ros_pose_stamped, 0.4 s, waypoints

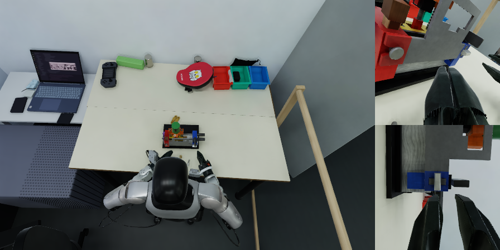R 241 -108 85, 90 43 0, -2 4 100, 16. L 242 38 82, 73 -68 1, -61 -65 45, 0. Camera -155 -40 1126, 48 0 -88, 3 -100 2
right_pose: {position: {x: 0.2414, y: -0.1077, z: 0.0855}, orientation: {x: 0.365, y: 0.606, z: 0.591, w: 0.388}}
right_gripper: {position: 0.0158}
left_pose: {position: {x: 0.2420, y: 0.0377, z: 0.0818}, orientation: {x: 0.697, y: -0.101, z: 0.583, w: 0.405}}
left_gripper: {position: 0.0000}

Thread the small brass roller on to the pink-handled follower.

right_pose: {position: {x: 0.2255, y: -0.1078, z: 0.0955}, orientation: {x: 0.369, y: 0.607, z: 0.590, w: 0.382}}
right_gripper: {position: 0.0146}
left_pose: {position: {x: 0.2360, y: 0.0407, z: 0.0834}, orientation: {x: 0.680, y: -0.171, z: 0.588, w: 0.404}}
left_gripper: {position: 0.0411}
